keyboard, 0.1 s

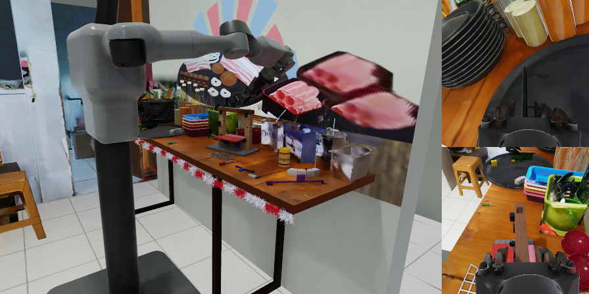R 106 153 1469, -54 71 45, 64 0 77, 50. L -490 324 1997, 19 64 75, 72 42 -55, 37. Camera 399, 0 25 97, 100 -1 0

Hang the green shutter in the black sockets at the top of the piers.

R> x1 L> f1 w2
